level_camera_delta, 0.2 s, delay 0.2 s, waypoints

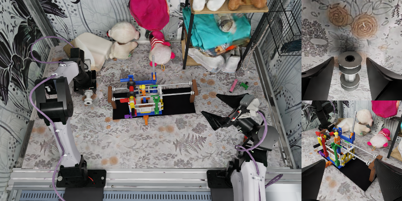R 198 703 373, -73 -18 66, 67 0 74, 89. L -346 939 581, -2 97 25, 100 0 9, 58. Camera 963, -3 87 49, 100 3 0

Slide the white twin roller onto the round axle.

R500500499500500500501 L501505500501500501501
